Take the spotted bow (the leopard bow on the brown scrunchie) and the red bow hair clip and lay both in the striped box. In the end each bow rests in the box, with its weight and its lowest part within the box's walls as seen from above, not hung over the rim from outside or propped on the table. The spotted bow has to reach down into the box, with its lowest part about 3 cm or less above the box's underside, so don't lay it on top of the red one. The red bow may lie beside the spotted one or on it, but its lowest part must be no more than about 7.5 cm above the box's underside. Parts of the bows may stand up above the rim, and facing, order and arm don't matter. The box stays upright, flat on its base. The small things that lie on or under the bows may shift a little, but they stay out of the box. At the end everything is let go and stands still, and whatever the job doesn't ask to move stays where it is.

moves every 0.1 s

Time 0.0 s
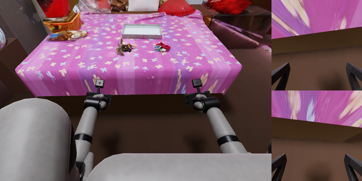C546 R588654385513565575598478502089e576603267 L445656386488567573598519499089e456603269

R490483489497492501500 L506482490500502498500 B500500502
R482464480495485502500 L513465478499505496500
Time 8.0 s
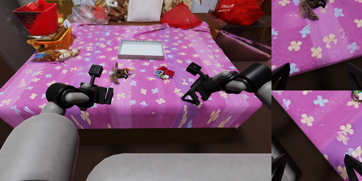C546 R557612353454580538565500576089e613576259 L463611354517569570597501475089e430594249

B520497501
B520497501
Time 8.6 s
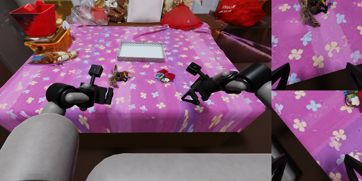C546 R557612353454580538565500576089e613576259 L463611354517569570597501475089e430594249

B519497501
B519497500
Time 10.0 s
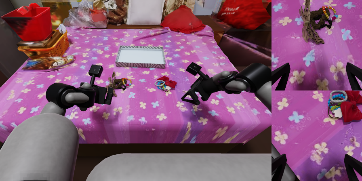C546 R557612353454580538565500576089e613576259 L463611354517569570597501475089e430594249

B519497500
B519497501
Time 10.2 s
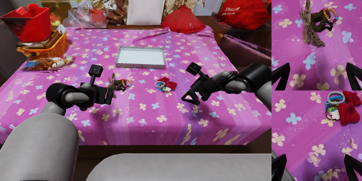C546 R557612353454580538565500576089e613576259 L463611354517569570597501475089e430594249

B519497501
B520497500
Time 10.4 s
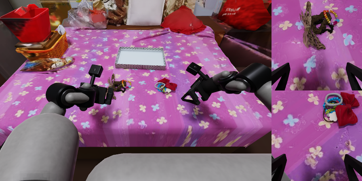C546 R557612353454580538565500576089e613576259 L463611354517569570597501475089e430594249

B520497500
B520497501
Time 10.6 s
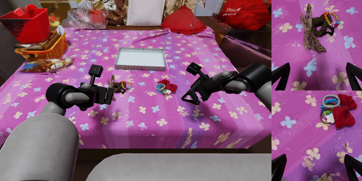C546 R557612353454580538565500576089e613576259 L463611354517569570597501475089e430594249

B519497501
B519497500
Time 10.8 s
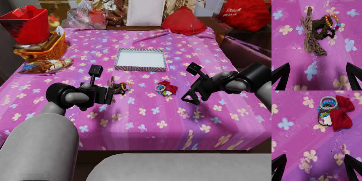C546 R557612353454580538565500576089e613576259 L463611354517569570597501475089e430594249

B519497500
B519497501
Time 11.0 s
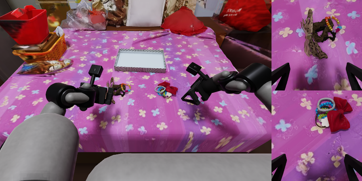C546 R557612353454580538565500576089e613576259 L463611354517569570597501475089e430594249

B519497501
B519497500
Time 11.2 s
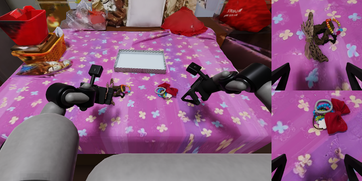C546 R557612353454580538565500576089e613576259 L463611354517569570597501475089e430594249

B519497501
B519497501
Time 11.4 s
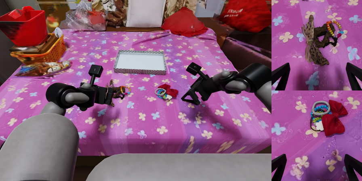C546 R557612353454580538565500576089e613576259 L463611354517569570597501475089e430594249

B519497501
B519497500
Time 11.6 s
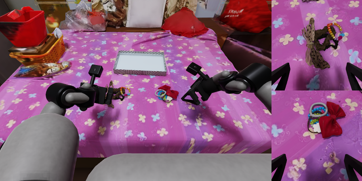C546 R557612353454580538565500576089e613576259 L463611354517569570597501475089e430594249

B519497500
B520497501
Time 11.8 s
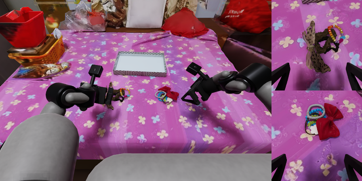C546 R557612353454580538565500576089e613576259 L463611354517569570597501475089e430594249

B520497501
B520497501
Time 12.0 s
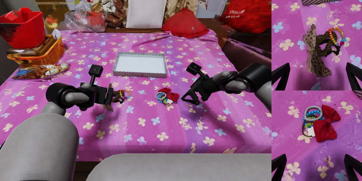C546 R557612353454580538565500576089e613576259 L463611354517569570597501475089e430594249

B519496501
B519496500
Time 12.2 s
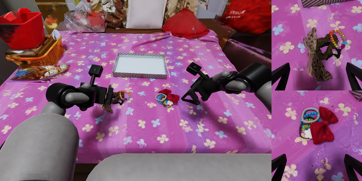C546 R557612353454580538565500576089e613576259 L463611354517569570597501475089e430594249

B519497500
B519497500
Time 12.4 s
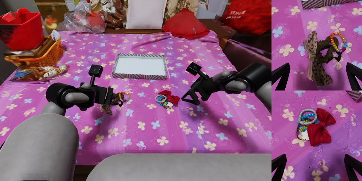C546 R557612353454580538565500576089e613576259 L463611354517569570597501475089e431594249

B519497501
B519497501
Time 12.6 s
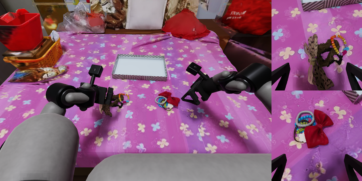C546 R557612353454580538565500576089e613576259 L463611354517569570597501475089e430594249

B514497500
B509498500
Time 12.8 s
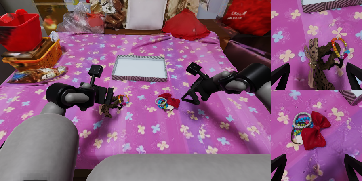C546 R557612353454580538565500576089e613576259 L463611354517569570597501475089e430594249

B505499500
hold
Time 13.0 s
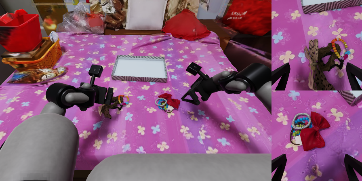C546 R557612353454580538565500576089e613576259 L463611354517569570597501475089e430594249

hold
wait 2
R497512501499495500494 L498512496498500500495
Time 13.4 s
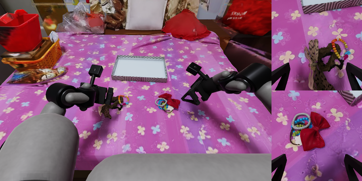C546 R557613353454580538564500577088e613576259 L463611354517569570597501476088e430594249

R496522503499490500494 L497523492496499500495
R497525501499489500500 L497528490495499500500e511509489
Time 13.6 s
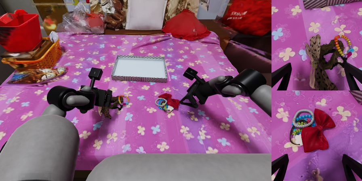C546 R556619353451581534558502581083e614575260 L462616353516571568597501476084e431595247

R500509503501494499500 L500516493497500500500e515511492
R498505503500495500493e503489506 L501511495498499499494
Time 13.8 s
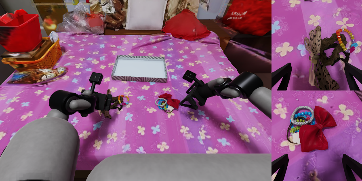C546 R555622354450580532555501583082e614573260 L461620352515573567597501477083e433597245

R496508502500494500493e503488507 L500510496498499500494
R500509502500494500500 L501511496
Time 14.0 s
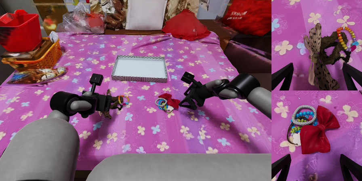C546 R555624354449580530552501585076e614572261 L461621351515573566597501477078e434597245

R499505502500495500500 L500510496e509505495
R499504502500496500500 L499509496498500500500e511507495
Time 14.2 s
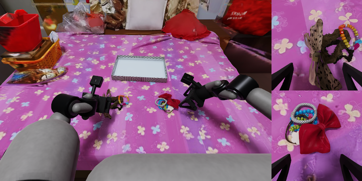C546 R555626354448581529550501587076e614571262 L461624351514574566597501478078e435598244

R498503502500496500500 L501507496
R498503502500496500500 L502504498
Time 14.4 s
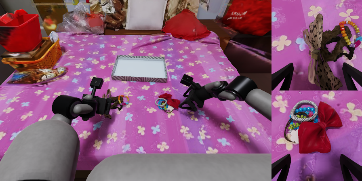C546 R555628354448581527548501588076e614571262 L461625350514575565597501478078e436599243

R497503502500496500500 L501505498
R495502502500497501500 L501506497499500499500
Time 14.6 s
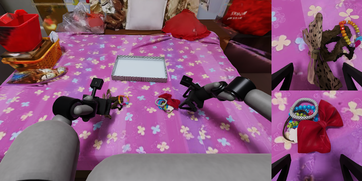C546 R555629354448581526546500589076e614571263 L461626350514575565598501478078e436599243

R496499501 L500504498e506503499
R497496501 Le506503500
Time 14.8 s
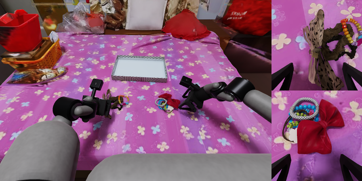C546 R555630354448581526545501589076e614571263 L460627350514575565598501478078e437599242

R497496501 L503499499
R497496501 L502499499
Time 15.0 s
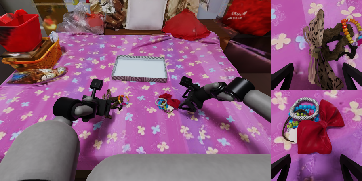C546 R555630354448581526545501589076e614571263 L460627350514575565598500478078e437600242

R497495501 L502499498
R498496501 L502499499
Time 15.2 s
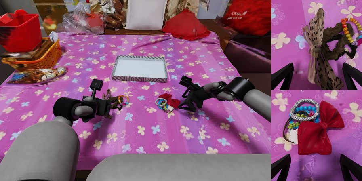C546 R555629354447581526545501589076e614571263 L460628349514575564598500478078e437600242

R499497500 L502498499
R499498500 L502498500
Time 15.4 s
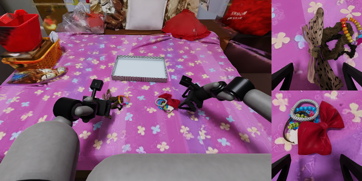C546 R555629354447581526545501589076e614571263 L461628349514575564598500478078e438600242

L501498500
hold
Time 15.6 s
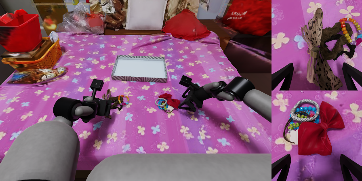C546 R554629354447581526545501589076e614572263 L461627349515575564598500478078e438600242

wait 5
R496506502 L501508501
R492514504500499500500 L502517502
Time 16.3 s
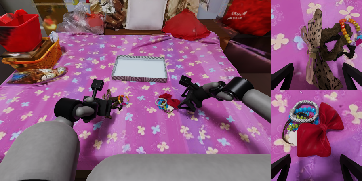C546 R554630355447581526544500590076e613573264 L462629350515575565597500478078e438600242

R490520504 L501523502
R491519504 L498523502
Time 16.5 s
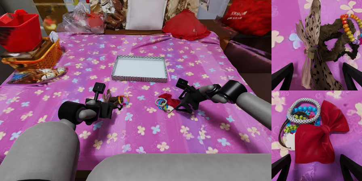C546 R552635356447581525544501590076e611575265 L462633350515575565597500478078e438600242

R494512504 L498515502e506502499
R497506503 L498509501e507503499
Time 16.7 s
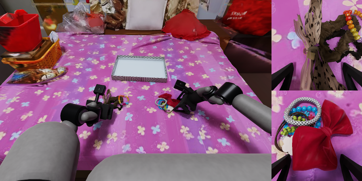C546 R550637356446581525544501590076e610576265 L462636351515575565597500477078e438600241

R499502502500500500495 L499503500499499500495
R500500501500500499495 L499502499499500500495
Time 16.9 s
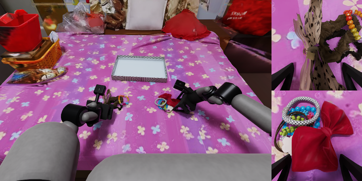C546 R550637357446581525544501590072e609577265 L462636351515575565597500478075e439601241

R500500500500500499492 L499501500499500500492
R501500500500500500492 L499501500500500500492
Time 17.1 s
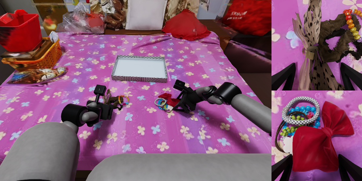C546 R550637357446581525544501590066e609577266 L462636350515575564597500477069e439601241

R501500500500500500492 L498501500500499501492
R501500499500500500492 L498501500500499501492
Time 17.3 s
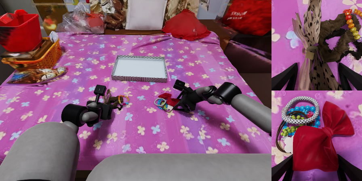C546 R550637357446581525543501590061e609577266 L462637350515575564597500477063e439601241

R501501499500500500492 L499501500499500500492
R501500499500500500492 L498500500500500500492
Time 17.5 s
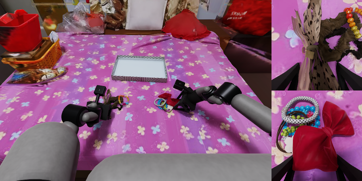C546 R550637357446580525543501590058e609577266 L462637350515575564597500478056e439601241

R501499500500500499492 L499499501500500500492
R501499500500500499492 L500498501500500500492
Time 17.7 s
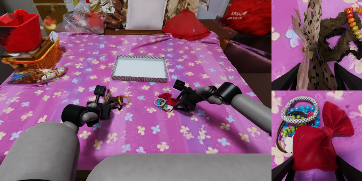C546 R550637357446581525543501590055e609577266 L462637350515575564597500478050e439601241

R501499500500500500492 L500498500500500500492
R500500499500500500492 L500499500500500500492
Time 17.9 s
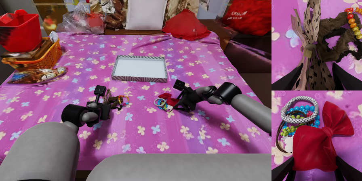C546 R550637357446581525543500590054e609577266 L462637350515575564597500478044e439601241

R500500499500500500495 L500499500500500500492
R500499500500500500506 L500498500500500500492
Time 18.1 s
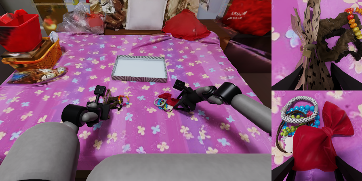C546 R550637357446581525543500590054e609577266 L462637350515575564597500478040e439601241

L500498500500500500492
L500499500500500500492
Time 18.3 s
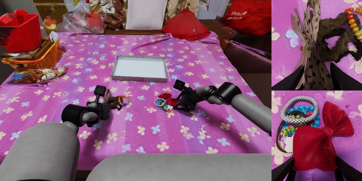C546 R550637357446581525543500590054e609577266 L462637350515575564597500478039e439601241

L500499500500500500495
L500498500500500500506
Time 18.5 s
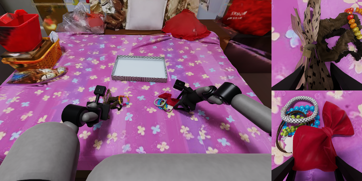C546 R550637357446581525543500590054e609577266 L462637350515575564597500478038e439601241

R503493500 L495495497
R505486499 L492492494
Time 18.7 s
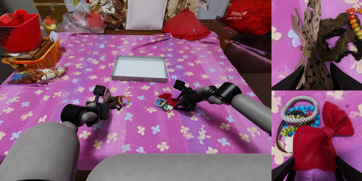C546 R550637357446581525543501590054e610576266 L460636350514575564598501478038e439601241

R506479499500504500500 L489489491
R505473500500506500500 L492490490
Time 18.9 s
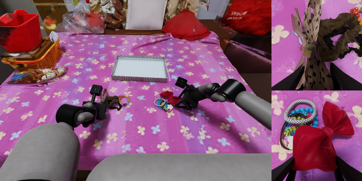C546 R551632357447580527546501589054e611575265 L458634349514575564598501478038e438600239

R502469501500509500500 L495484494
R501467500500511499500 L498479499
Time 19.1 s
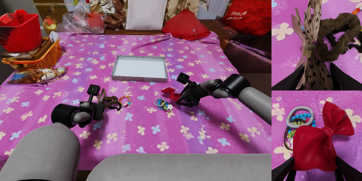C546 R552626357449581530552501585054e612574265 L456632347514576563598501478038e438600238

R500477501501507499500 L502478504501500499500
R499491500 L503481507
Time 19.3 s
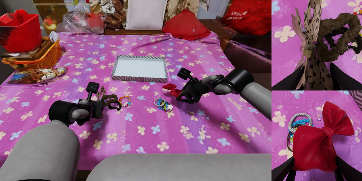C546 R551621357451581532555500584054e612574265 L456629348514576563598500478038e438600240

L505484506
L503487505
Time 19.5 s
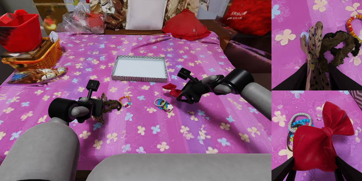C546 R551621357451581532555500584054e612574265 L457627349514576564598500478033e438600241

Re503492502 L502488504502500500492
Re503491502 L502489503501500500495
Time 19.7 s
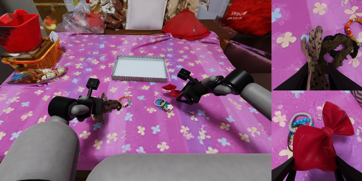C546 R551623356450581532555501583054e612573265 L457626349514575564598500478028e438601242

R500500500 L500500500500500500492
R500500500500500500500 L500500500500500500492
